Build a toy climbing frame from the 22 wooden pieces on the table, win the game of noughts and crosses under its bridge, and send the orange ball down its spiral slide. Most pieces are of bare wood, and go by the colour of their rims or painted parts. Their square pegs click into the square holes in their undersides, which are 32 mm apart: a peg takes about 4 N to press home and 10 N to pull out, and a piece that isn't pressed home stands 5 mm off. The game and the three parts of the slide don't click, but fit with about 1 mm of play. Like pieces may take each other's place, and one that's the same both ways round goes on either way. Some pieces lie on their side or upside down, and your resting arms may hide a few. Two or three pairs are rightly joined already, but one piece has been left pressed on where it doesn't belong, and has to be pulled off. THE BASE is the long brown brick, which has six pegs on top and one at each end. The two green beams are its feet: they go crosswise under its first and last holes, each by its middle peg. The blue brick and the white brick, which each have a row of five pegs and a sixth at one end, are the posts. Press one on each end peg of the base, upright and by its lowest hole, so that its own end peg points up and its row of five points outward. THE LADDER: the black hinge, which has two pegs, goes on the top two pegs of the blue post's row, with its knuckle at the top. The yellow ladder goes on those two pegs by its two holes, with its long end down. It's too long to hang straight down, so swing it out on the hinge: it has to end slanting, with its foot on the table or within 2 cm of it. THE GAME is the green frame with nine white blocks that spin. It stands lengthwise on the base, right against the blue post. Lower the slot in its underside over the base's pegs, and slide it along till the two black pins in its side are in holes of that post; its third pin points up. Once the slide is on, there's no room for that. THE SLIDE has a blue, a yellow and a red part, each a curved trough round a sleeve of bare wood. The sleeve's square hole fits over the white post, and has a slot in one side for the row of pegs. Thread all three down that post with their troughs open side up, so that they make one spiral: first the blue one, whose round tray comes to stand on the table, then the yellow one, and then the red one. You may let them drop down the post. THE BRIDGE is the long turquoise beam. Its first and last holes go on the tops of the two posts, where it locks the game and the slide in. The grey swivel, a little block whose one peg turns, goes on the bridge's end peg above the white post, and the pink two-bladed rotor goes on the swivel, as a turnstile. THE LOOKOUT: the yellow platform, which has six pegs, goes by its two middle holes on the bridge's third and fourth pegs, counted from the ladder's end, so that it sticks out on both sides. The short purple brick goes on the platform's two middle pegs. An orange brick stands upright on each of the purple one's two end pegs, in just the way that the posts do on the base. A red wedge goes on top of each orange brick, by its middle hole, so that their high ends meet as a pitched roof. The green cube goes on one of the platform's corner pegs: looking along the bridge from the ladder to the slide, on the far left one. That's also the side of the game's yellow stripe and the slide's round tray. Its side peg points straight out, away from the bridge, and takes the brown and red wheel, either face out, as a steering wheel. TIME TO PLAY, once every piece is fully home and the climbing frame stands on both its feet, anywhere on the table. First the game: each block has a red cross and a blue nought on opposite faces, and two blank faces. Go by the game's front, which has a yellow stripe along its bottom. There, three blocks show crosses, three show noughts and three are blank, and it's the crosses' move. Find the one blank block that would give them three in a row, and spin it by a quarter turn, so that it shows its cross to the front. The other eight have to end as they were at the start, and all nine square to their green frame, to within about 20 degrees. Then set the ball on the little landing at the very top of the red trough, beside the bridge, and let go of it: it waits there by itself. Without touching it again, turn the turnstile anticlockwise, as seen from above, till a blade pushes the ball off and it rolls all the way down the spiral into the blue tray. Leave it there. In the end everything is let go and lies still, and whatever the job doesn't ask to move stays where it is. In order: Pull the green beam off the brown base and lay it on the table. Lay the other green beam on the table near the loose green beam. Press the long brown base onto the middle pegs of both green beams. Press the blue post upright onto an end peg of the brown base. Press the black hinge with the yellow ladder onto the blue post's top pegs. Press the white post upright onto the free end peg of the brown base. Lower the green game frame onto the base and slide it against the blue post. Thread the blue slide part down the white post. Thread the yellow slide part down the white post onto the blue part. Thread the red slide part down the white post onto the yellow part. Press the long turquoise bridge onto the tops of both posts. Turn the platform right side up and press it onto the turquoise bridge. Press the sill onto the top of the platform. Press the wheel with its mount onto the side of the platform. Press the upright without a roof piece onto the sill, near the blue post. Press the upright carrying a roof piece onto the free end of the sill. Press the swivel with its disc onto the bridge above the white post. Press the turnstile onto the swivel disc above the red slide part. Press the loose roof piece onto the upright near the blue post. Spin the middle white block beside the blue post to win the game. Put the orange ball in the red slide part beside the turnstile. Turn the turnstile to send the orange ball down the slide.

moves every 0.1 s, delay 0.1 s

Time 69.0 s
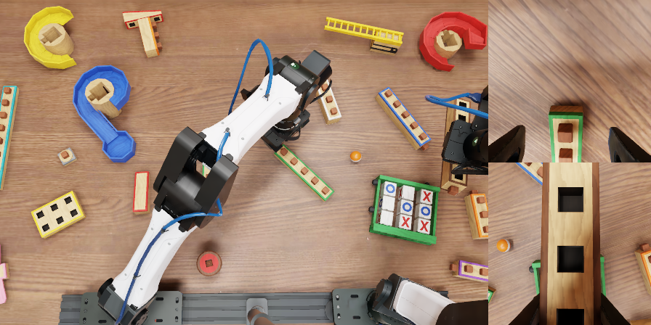C572 R594674312509596528595500469032 L518714332499600498571502570055

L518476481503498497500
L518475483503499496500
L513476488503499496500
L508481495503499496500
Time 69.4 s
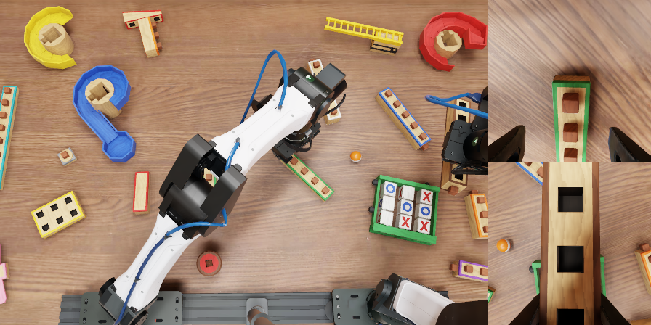C572 R594674312509596528595500469032 L523713326498600498571503570055

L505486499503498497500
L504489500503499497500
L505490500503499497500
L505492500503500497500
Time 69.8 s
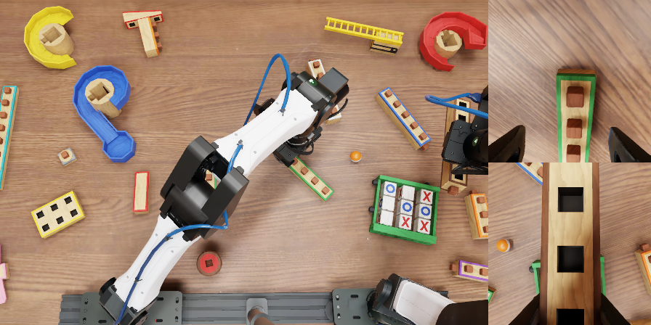C572 R594674312509596528595500469032 L523714324498600497570504571055

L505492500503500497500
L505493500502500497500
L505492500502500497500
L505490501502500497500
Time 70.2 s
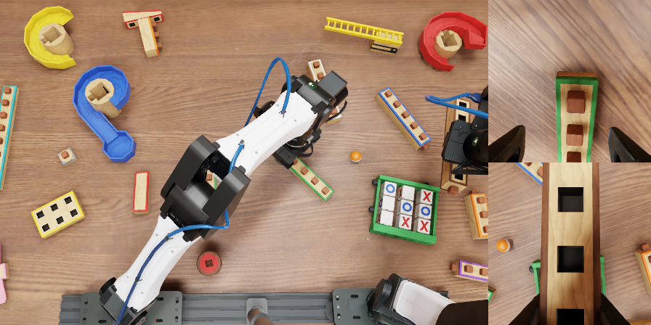C572 R594674312509596528595500469032 L523716324498600497570503572055

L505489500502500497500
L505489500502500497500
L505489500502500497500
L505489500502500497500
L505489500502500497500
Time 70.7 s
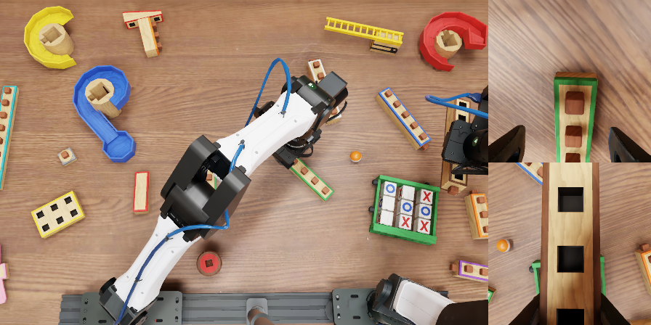C572 R594674312509596528595500469032 L523717324498600497570503572055

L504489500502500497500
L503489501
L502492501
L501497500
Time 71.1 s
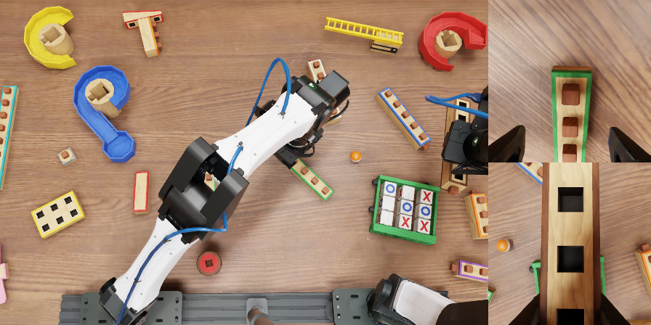C572 R594674312509596528595500469032 L524714324500600499570500572055

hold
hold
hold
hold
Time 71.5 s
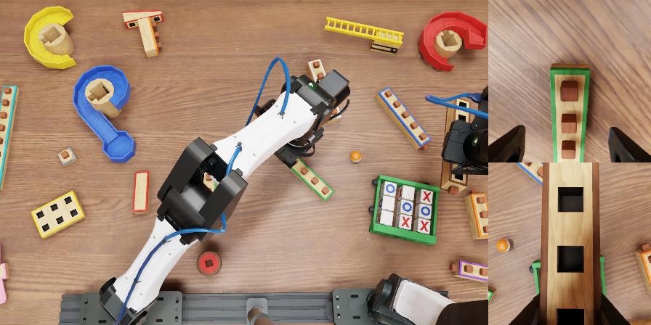C572 R594674312509596528595500469032 L524714324501600500570500572055

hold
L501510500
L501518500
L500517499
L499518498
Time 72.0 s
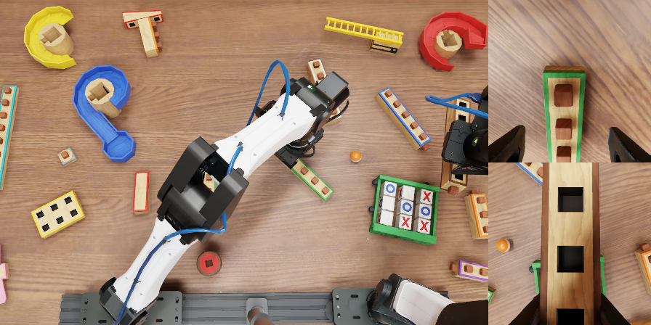C572 R594674312509596528595500469032 L525716325502600501570498572055

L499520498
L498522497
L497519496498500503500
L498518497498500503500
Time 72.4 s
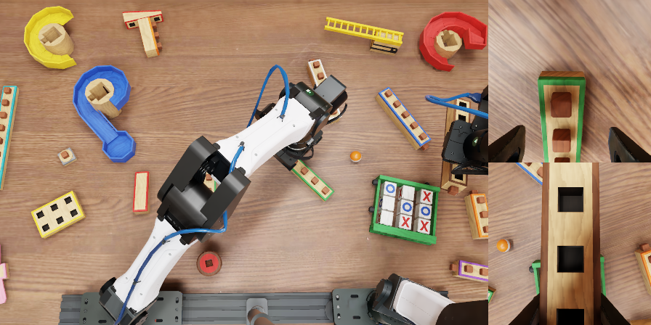C572 R594674312509596528595500469032 L525719325503600502570497572055

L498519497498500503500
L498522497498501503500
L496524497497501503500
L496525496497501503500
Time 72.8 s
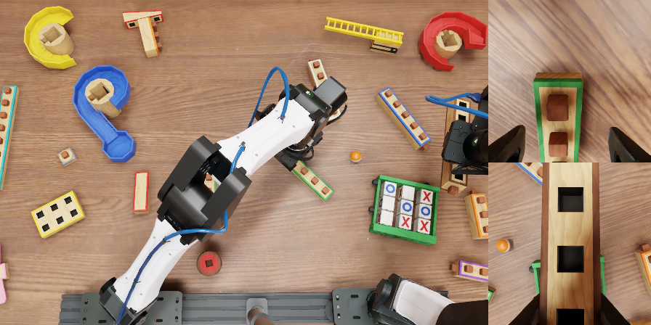C572 R594674312509596528595500469032 L526720325504600502569496572055

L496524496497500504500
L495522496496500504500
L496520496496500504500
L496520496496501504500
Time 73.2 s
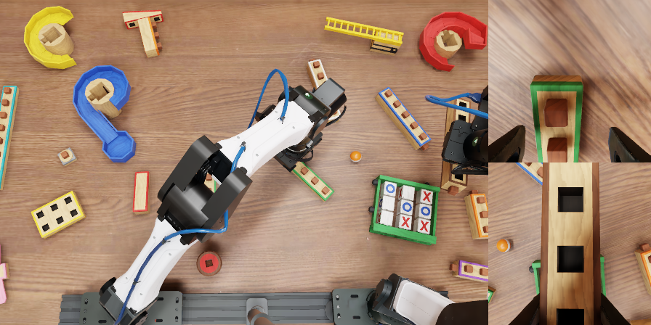C572 R594674312509596528595500469032 L526721325504600503569495572055

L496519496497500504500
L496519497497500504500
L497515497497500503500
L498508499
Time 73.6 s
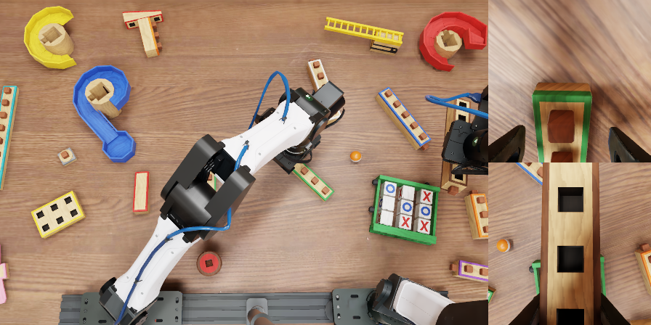C572 R594674312509596528595500469032 L525725324502600500570499572055

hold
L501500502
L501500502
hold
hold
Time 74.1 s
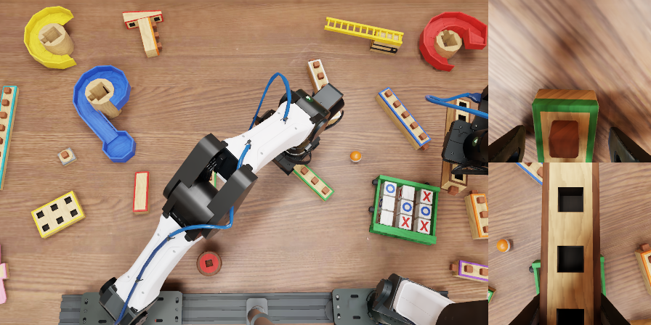C572 R594674312509596528595500469031 L525726324501600500570500572055

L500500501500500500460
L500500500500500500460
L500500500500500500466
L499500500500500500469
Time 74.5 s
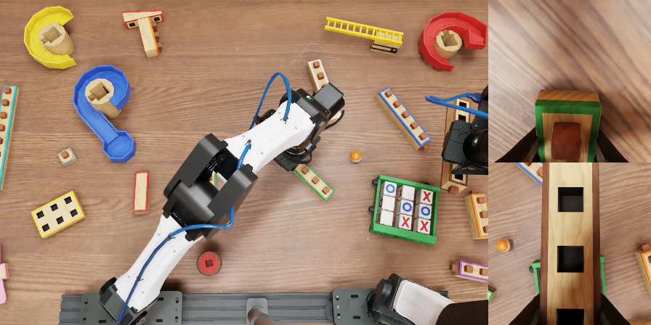C572 R594674312509596528595500469031 L525726325501600500570499572031

L499500500500500500469
L499500499500500500469
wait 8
L502478502502501499490
L505455505504501497490
L502456503503509496490
L503459506503516493490
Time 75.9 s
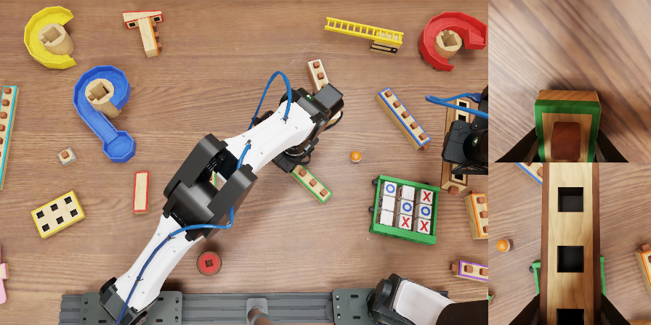C572 R594674312509596528595500469031 L523724323498600497570503571031

L502465507504523493490
L500473507504526494490
L498478508504527494490
L497480509504528495490
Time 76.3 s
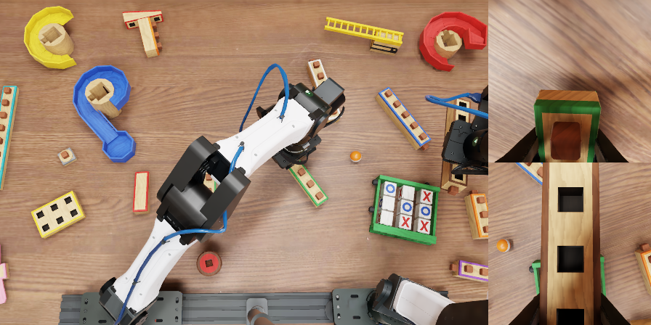C572 R594674312509596528595500469031 L523719323501600498583501556031

L496479509504529496490
L497479509505529496490
L495480509506529497490
L494481510506529498490
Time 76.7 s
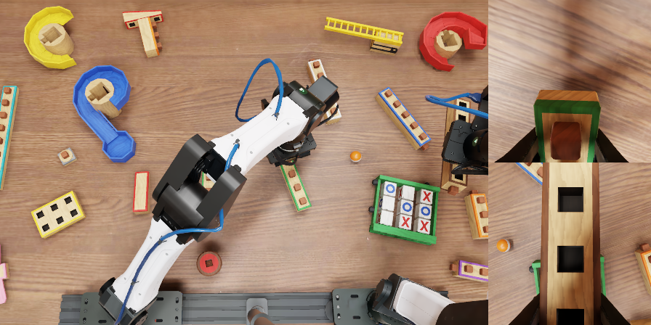C572 R594674312509596528595500469031 L521719323500600497595501532031

L496491509505525498490
L498498508504521498490
L498502507503516499490
L499499507503511499490
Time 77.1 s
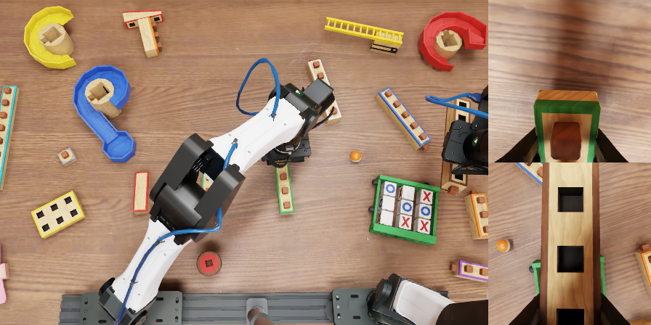C572 R594674312509596528595500469031 L519721322500600496600500509031

L500500508503507499490
L500503507503504499490
L501504507503502499490
L500505506
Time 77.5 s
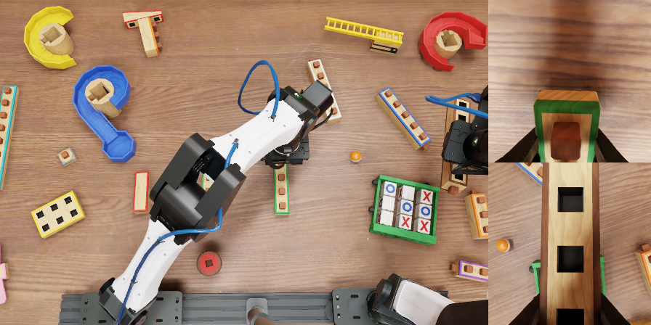C572 R594674312509596528595500469031 L519723322501600497600499503031

L501505506
L501506505
L500507504
L500506504
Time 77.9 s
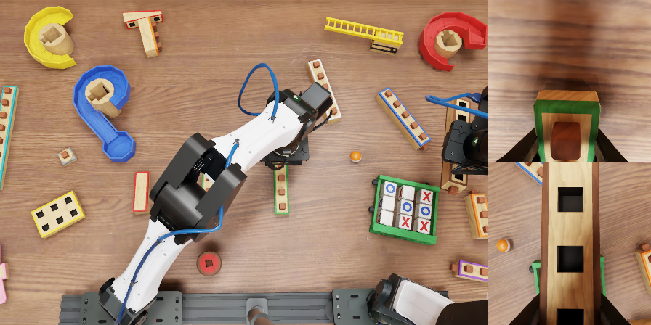C572 R594674312509596528595500469031 L520724323502600498600498503031

L500504504
L501502505
L501502505
L501502505
L501502505
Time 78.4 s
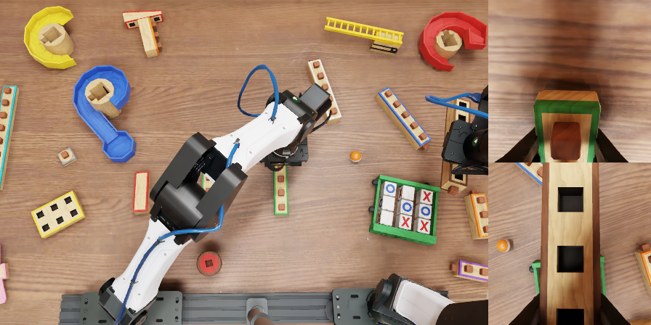C572 R594674312509596528595500469031 L519725322501600498600499503031

L501501505
L501499505
L502498505
L502498504
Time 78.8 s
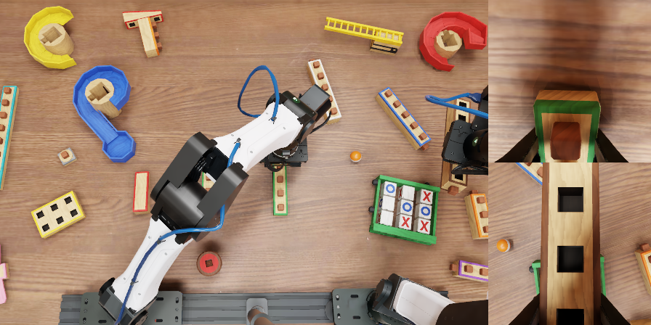C572 R594674312509596528595500469031 L519726323501600498600499502031

L501498503
L501498502
L501499501
hold
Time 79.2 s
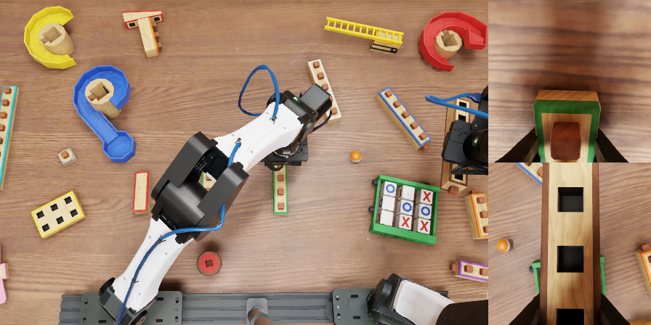C572 R594674312509596528595500469031 L519726323501600499600499502031

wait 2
L500499500500500500521
L500499500500500500521
L500499501500500500518
hold
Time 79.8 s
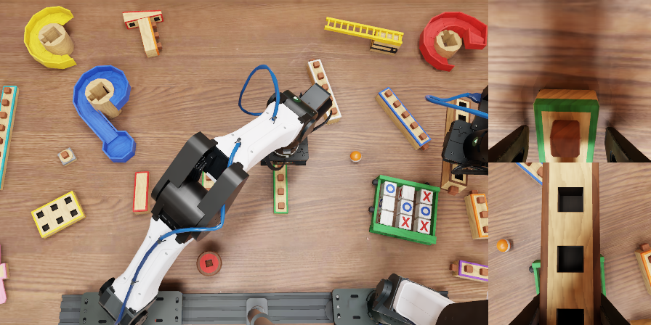C572 R594674312509596528595500469031 L520726324501600499600499502050

hold
hold
L501486501500500499500
L503471503502500498500
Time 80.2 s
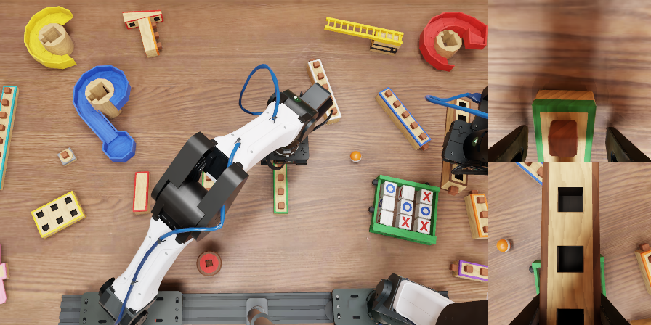C572 R594674312509596528595500469031 L520725324501600500600499502051

L506458506503500496500
L505464505504500496500
L501464506504503490500
L495464506504506486500
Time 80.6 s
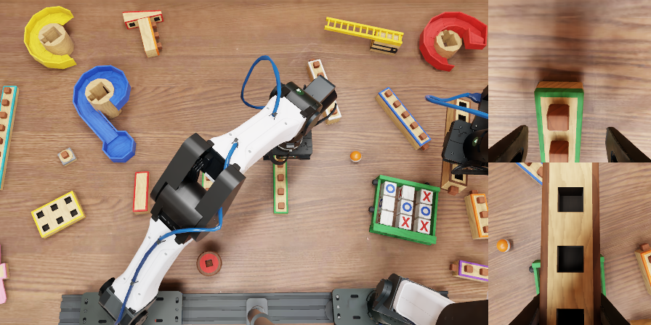C572 R594674312509596528595500469031 L521719325502600501600498501051

L490464507505509482500
L489467508507512480500
L488471504508515480500
L488473500509516481500
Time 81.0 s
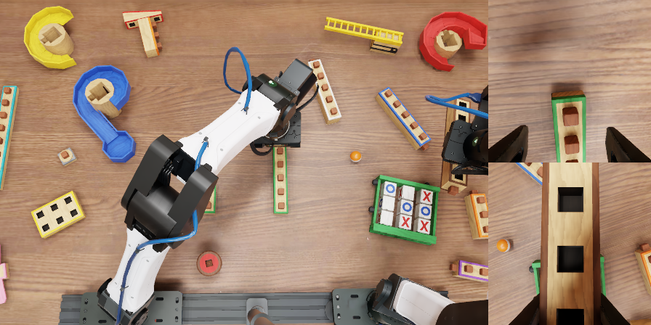C572 R594674312509596528595500469031 L517712331519598509598482494051

L488473498511517482500
L488472497513517482500
L488472495514517483500
L487473494515517484500
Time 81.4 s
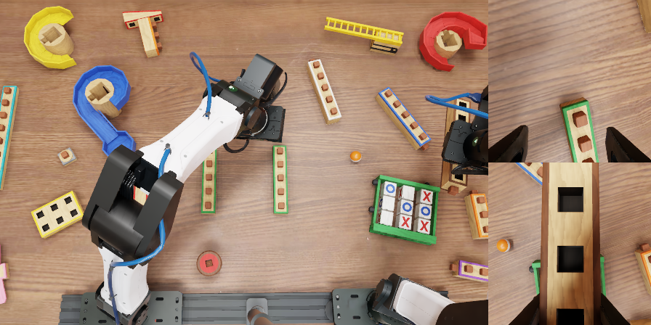C572 R594674312509596528595500469031 L512706335538591519592466478051

L488474492516517486500
L488474490517517487500
L489474489518517487500
L490474490519517488500
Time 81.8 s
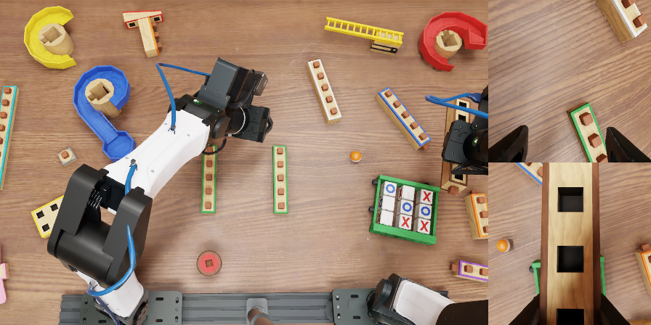C572 R594674312509596528595500469031 L507699336552580529583460460051

R488499510504501505490 L492476489518516490500
R476498520507502510490 L495478488516514491500
R470497525508503513490 L497480488514513492500
R463497526508504518490 L497480489515512492500
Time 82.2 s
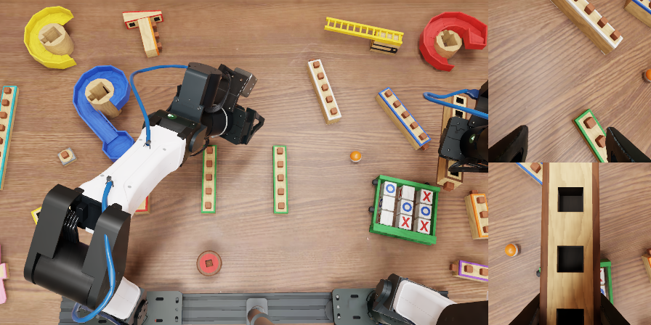C572 R591673315506595532595504469031 L503694337563568537574463444051

R460496527507506521490 L497479490516512492500
R463496525506506520490 L498481489514511493500
R461495524505506521490 L498480489514511493500
R458492525505506522490 L499479489515511493500
